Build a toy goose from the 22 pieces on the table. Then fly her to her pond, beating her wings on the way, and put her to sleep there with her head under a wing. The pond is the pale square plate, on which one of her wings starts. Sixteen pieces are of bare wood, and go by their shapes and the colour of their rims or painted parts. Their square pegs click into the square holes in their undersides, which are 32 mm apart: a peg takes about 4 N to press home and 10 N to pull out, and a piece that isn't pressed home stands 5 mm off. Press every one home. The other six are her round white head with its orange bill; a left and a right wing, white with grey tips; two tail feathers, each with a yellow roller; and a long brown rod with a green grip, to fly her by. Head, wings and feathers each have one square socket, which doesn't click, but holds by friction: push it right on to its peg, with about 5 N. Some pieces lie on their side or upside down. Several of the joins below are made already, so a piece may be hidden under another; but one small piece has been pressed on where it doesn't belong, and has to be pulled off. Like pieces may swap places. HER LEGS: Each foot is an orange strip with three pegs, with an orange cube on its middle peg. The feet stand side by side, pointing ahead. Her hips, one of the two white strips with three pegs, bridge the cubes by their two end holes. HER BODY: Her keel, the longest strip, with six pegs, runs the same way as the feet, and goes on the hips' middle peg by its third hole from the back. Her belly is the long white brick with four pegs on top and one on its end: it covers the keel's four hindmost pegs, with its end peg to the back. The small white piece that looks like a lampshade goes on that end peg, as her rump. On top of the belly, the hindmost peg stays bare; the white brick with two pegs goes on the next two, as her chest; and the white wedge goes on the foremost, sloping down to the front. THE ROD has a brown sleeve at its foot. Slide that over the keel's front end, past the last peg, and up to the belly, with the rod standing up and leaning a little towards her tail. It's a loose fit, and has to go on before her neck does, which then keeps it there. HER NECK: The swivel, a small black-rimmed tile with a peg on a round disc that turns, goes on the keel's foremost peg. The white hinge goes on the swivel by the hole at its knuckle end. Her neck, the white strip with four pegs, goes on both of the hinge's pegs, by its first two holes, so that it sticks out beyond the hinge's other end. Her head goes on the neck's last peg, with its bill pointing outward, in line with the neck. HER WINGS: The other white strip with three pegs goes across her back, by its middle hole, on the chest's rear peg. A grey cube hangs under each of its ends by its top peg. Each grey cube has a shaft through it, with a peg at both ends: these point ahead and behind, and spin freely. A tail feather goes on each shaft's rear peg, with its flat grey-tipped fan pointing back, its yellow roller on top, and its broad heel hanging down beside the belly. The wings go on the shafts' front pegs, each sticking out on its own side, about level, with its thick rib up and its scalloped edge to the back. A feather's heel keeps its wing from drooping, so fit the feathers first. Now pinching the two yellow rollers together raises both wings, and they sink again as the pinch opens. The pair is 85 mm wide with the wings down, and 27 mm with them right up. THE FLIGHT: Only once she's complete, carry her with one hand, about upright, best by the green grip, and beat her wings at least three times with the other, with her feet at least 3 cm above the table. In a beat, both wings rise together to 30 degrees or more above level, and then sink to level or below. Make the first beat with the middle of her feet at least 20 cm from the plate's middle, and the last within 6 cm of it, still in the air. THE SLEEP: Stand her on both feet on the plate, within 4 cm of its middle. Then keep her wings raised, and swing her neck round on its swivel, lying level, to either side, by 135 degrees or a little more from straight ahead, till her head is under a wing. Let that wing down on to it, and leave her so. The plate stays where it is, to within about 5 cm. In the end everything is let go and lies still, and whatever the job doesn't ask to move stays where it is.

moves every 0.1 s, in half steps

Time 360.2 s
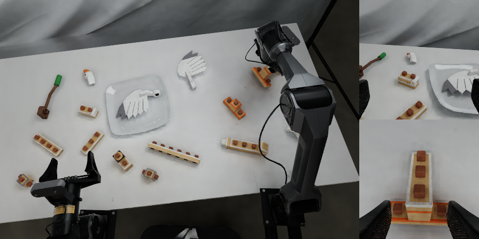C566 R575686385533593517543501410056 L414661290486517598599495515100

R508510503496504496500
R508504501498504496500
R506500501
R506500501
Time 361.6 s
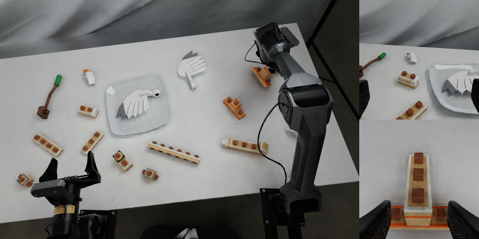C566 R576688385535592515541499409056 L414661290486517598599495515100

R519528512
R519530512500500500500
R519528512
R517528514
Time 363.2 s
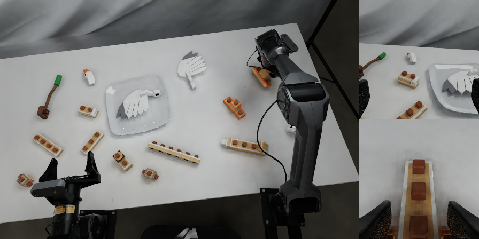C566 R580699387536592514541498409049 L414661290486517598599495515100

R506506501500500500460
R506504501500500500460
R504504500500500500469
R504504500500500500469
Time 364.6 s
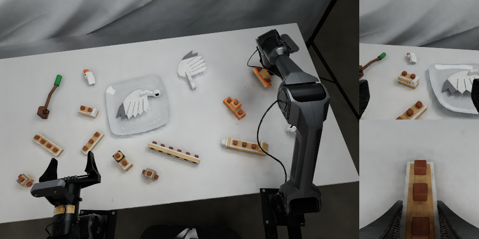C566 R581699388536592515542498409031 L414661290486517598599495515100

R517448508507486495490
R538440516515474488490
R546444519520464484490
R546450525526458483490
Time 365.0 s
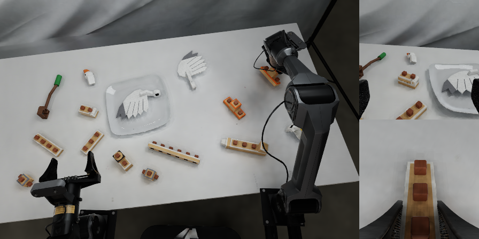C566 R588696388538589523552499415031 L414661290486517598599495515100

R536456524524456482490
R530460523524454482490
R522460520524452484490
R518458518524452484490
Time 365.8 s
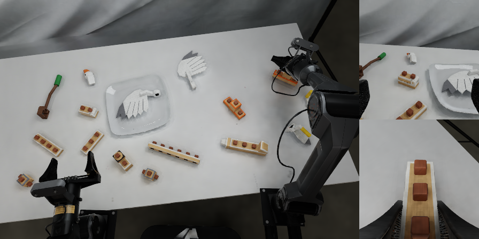C566 R596694387529578556587502451031 L414661290486517598599495515100

R488462499519450488490
R482464496519450488490
R477468491517450490490
R473470487517448490490
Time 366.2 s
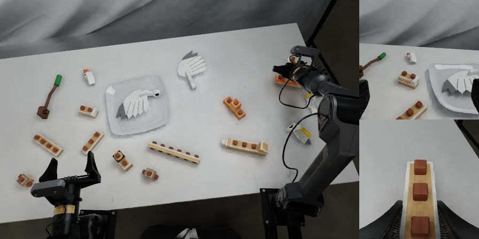C566 R594695383516573566597501476031 L414661290486517598599495515100

R470470481517448492490
R468470478519448494490
R463468474519448494490
R459468469521448494490
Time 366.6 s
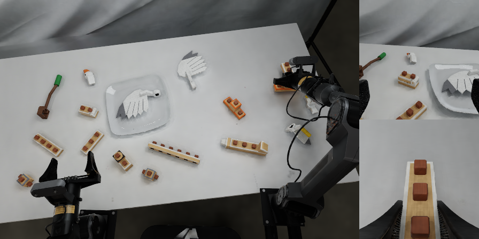C566 R590695376497569572600500504031 L414661290486517598599495515100

R455468465521450496490
R454468463520450498490
R450468456520450500490
R447468452520450500490
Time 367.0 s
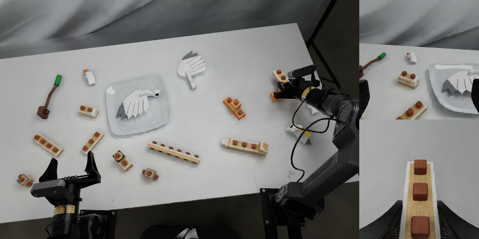C566 R584695366476564573595501531031 L414661290486517598599495515100

R445466448522450502490
R445464446524452505490
R461466468518466502490
R465470470518470504490
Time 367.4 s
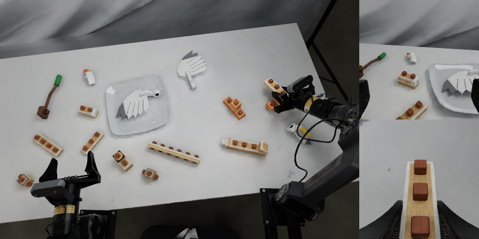C566 R577693356456557569586503552031 L414661290486517598599495515100

R469476473516474504490
R469478469516474504490
R472482477514480503490
R483496490510488501490
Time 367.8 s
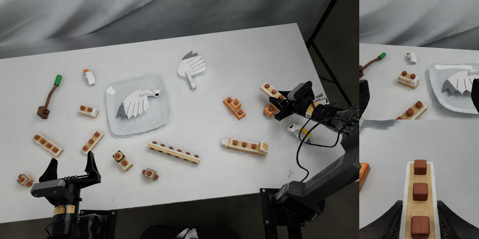C566 R573692350446552567579502562031 L414661290486517598599495515100

R492506503508494499490
R497510508506498499490
R499508512
R501504512
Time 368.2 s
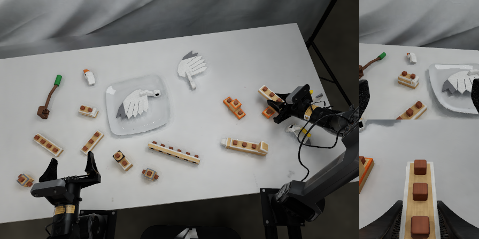C566 R572695349444551566577502564031 L414661290486517598599495515100

R501506512
R503512512
R503514510
R503512508
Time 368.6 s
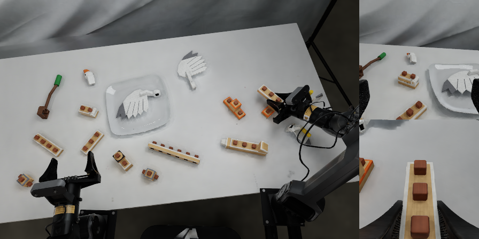C566 R572695350443548567576500564031 L414661290486517598599495515100

R503512508498504498490
R503512508496504496490
R503512508496504496490
R503512506496504496490
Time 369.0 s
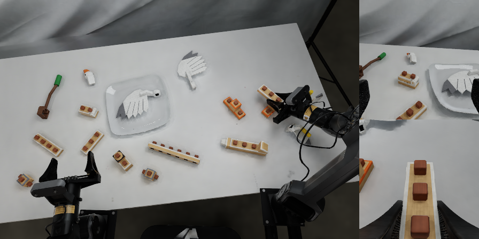C566 R572695350443547567577500564031 L414661290486517598599495515100

R505512507496504496490
R505512507496504496490
R505512507496504496490
R505512507496504496490
R504504502498502498490
R500498498498498500490
R500498498498498500525
R498498500498498500525
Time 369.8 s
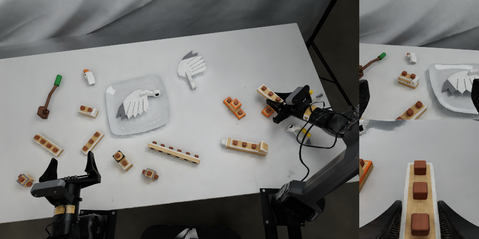C566 R572695350443548567577501564043 L414661290486517598599495515100

R498498500500498500521
R498494502
R498492504
R500490504
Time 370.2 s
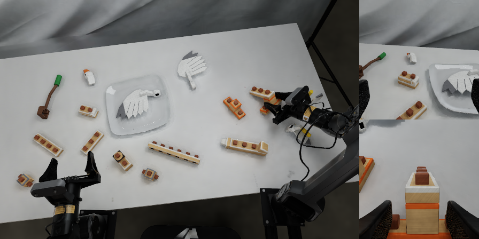C566 R571696350443549566577502564054 L414661290486517598599495515100

R500490504
R518476484
R534462465
R532464467
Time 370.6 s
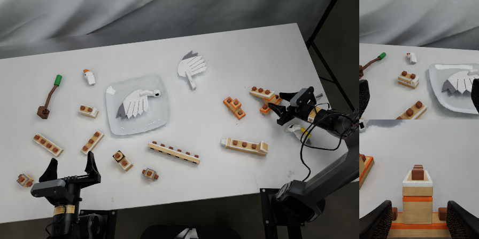C566 R575693347444549567577500564054 L414661290486517598599495515100

R548448467508508501500
R566432467514516501500
R578430486519520494500
R576438506520522486500
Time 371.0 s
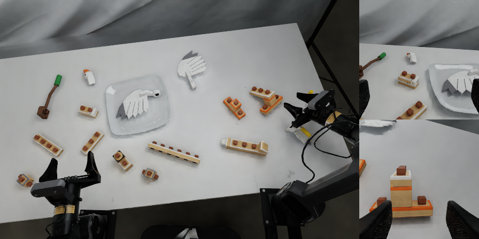C566 R586685343451545575582495557054 L414661290486517598599495515100

R557456516514516485500
R553464534513516475500
R559472547512520465500
R564470557513524457500
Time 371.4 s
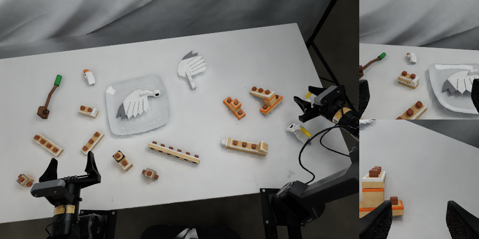C566 R594681348464546581585481549054 L414661290486517598599495515100

R566466559513524455500
R564460559511526455500
R566454555509528457500
R565446551508530459500
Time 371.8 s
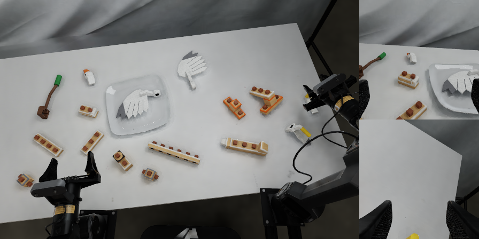C566 R603677357486549586583459537054 L414661290486517598599495515100

R563440549508530459500
R562434545506532460500
R558430540504534462500
R555428534500536466500
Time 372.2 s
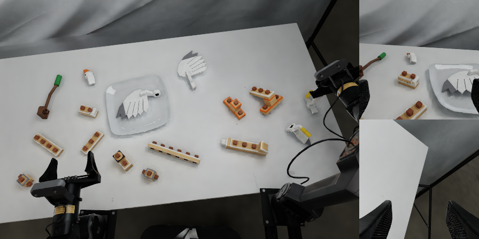C566 R611670364510548587577441524054 L414661290486517598599495515100

R549430527495538467500
R538446522487538474500
R524460517480538482500
R509478509477534491500
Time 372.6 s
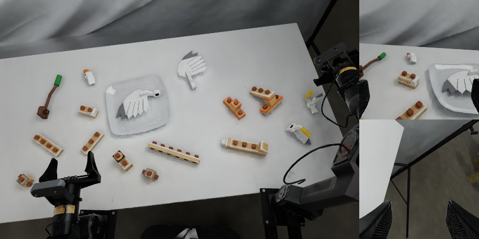C566 R616664369534552579571431515054 L414661290486517598599495515100

R498488504480522498500
R484504502474518503500
R462524502465514510500
R443538502458512514500
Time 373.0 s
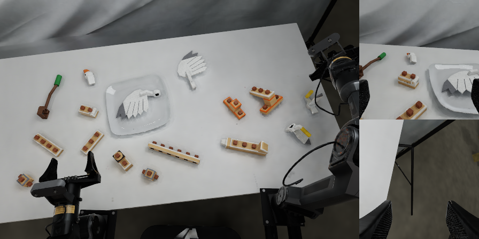C566 R613665370540564566573435518054 L414661290486517598599495515100

R432548497456504515500
R426550494456500517500
R444536494468500513500
R440532494470498513500
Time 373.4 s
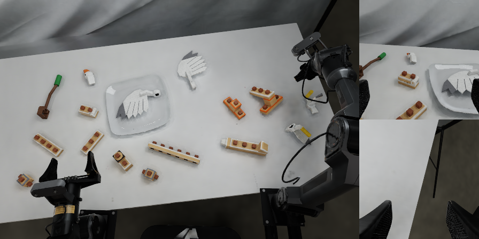C566 R603672369535580549578446531054 L414661290486517598599495515100

R434534493470496515500
R442528494474494513500
R433528489474492515500
R427528486472490517500
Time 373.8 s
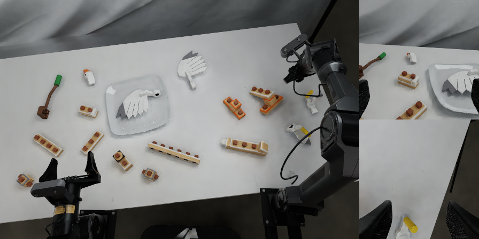C566 R593677367527588538581458541054 L414661290486517598599495515100

R433522489474490515500
R427522486472488515500
R422520482472486517500
R429516482474488513500
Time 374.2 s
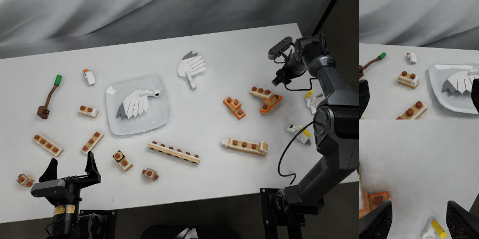C566 R582681365518595526581471551054 L414661290486517598599495515100

R432514481476488516500
R436510481478488514500
R442508482481488512500
R447506484483488512500
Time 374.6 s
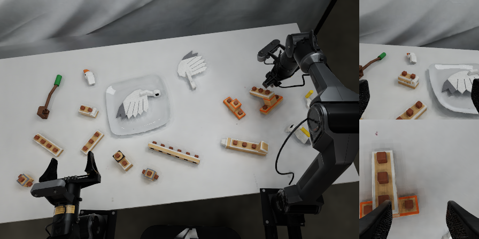C566 R573683362510598516579483559054 L414661290486517598599495515100

R463502488487492509500
R471502489489494507500
R473500491491494505500
R473500491491494505500
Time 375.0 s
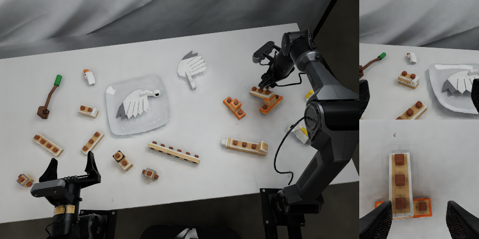C566 R569683361506599511578488562054 L414661290486517598599496515100

R473500493491494505500
R475500493493494505500
R475500491493494505500
R477500491493494505500
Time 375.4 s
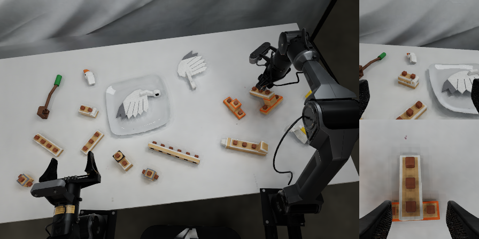C566 R566684360504600508576492564054 L414661290486517598599496515100

R481500494493496505500
R486498497496498504500
R490498497
R492498499
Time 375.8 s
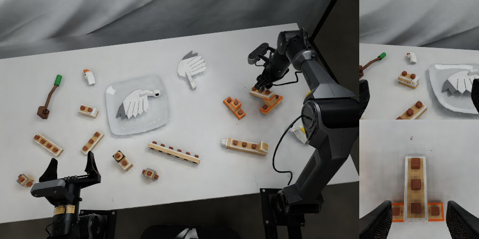C566 R565684359503600506576494565054 L414661290486517598599496515100

R492496499
R492496499
R494498499
hold
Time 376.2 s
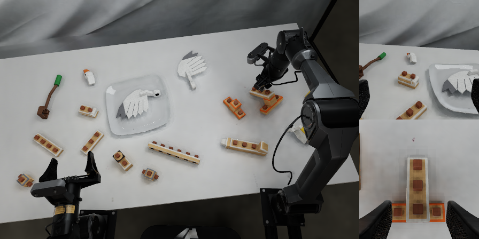C566 R564684359502600506576495565054 L414661290486517598599496515100

hold
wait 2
R474488503506504501500
R445478504510506503500
R431472507512510503500
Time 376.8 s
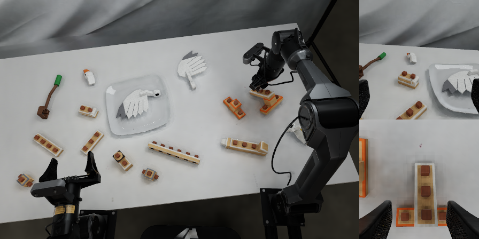C566 R559683359502600506576495565054 L414661290486517598599496515100

R424480494510512505500
R424492482506514505500
R432500477504512504500
R445514468500512502500
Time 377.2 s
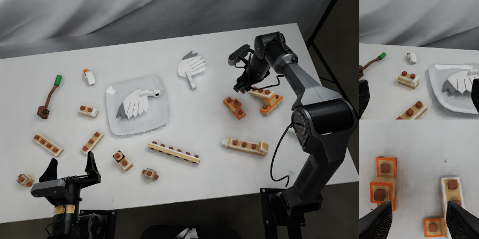C566 R546682356501600507579495561054 L414661290486517598599496515100

R459520467496510502500
R471520469496510500500
R477518473496508500500
R484512482
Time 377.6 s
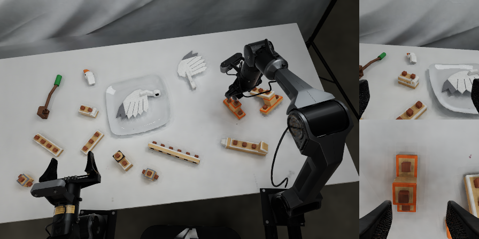C566 R541686350502600502581498558054 L414661290486517598599496515100

R487510487
R491510489502504500500
R491508491
R493506491500504500500
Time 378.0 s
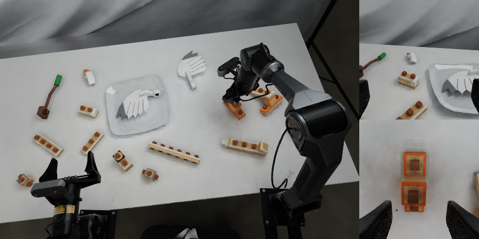C566 R539688348502600500582498558054 L414661290486517598599496515100

R493506491
R493508491
R495510491500504500500
R496506496
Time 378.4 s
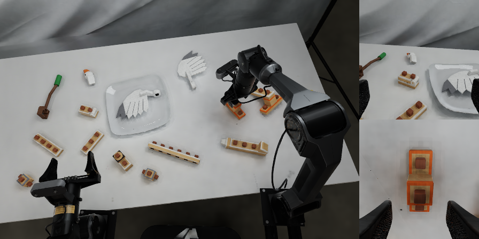C566 R538689347503600499582498557054 L414661290486517598599496515100

hold
hold
hold
R500516504
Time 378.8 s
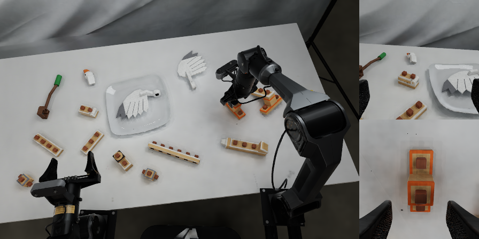C566 R538690346503600499582498557054 L414661290486517598599496515100

R499532506
R499540508
R501544506
R502540504
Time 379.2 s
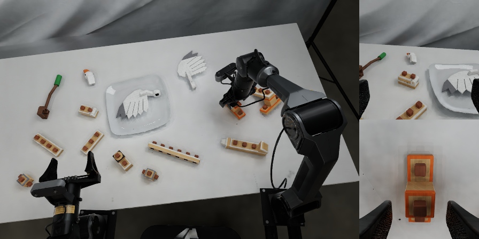C566 R538695347502600500583498556054 L414661290486517598599496515100

R504528502
R504522500
R502520500
R502522500
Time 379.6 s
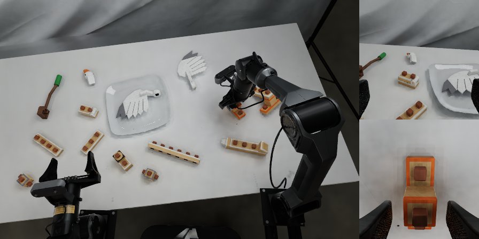C566 R538698347502600500583498556054 L414661290486517598599496515100

R502524500
R504524500
R504520500
R504514500
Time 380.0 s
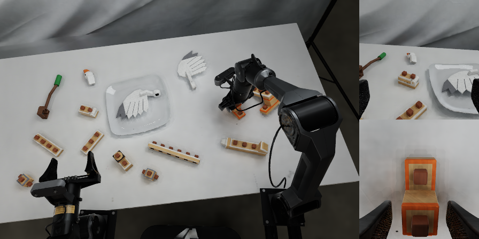C566 R538701347502600500583498556054 L414661290486517598599496515100

R502510500
R502506500
R502506500
R504506500500500498460
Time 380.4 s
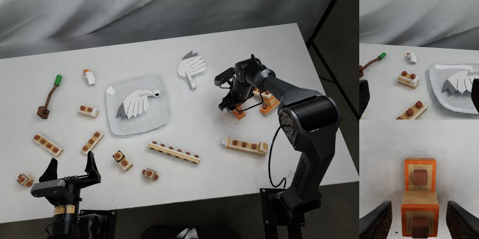C566 R538701347502600500583498556048 L414661290486517598599496515100

R504506500500500498460
R502506500500500498460
R502504500500500500470
R502504500500500500470
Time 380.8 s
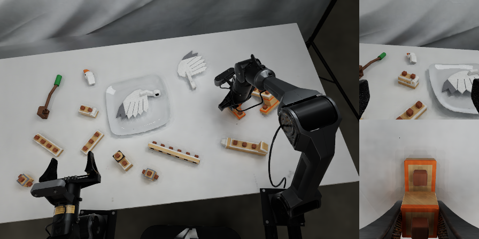C566 R538701347502600500583498556031 L414661290486517598599496515100

R502504500500500500470
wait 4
R498490502500504500490
R496478504500508502490
R491480505500522502490
R487482509500534502490
R485484510500542502490
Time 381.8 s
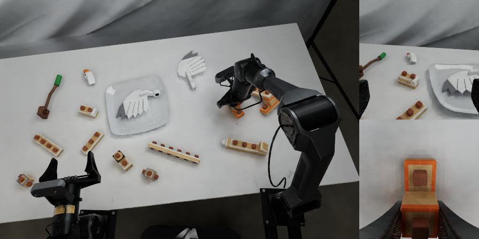C566 R537700349502600501589498545031 L414661290486517598599496515100

R483486510498544502490
R483486510498546502490
R481486508498546500490
R481486508498546502490
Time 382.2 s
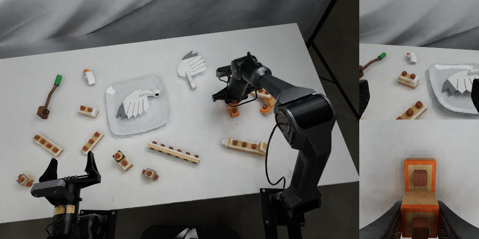C566 R535700351502600500598498522031 L414661290486517598599496515100

R481486508500544502490
R483486510500544502490
R483486510498546500490
R483486510498546500490
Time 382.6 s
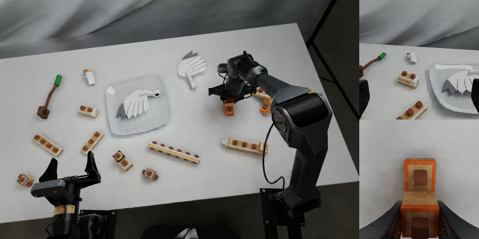C566 R533700354502600500600498496031 L414661290486517598599496515100

R483486508498546502490
R483486508500544502490
R485486508500544500490
R485486510498544500490
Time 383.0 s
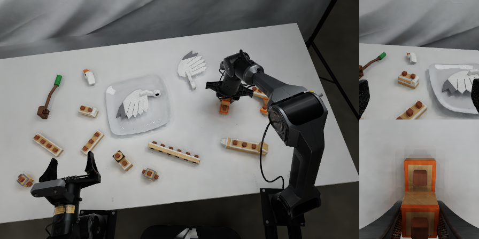C566 R531700356501600500596499471031 L414661290486517598599496515100

R483486508498546500490
R489488505498530500490
R494492501500516500490
R498494500
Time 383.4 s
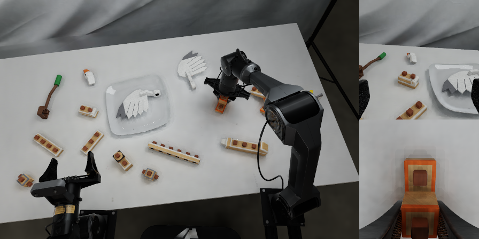C566 R529701357501600499590499456031 L414661290486517598599496515100

R498494500
R500500498
R500504498
hold
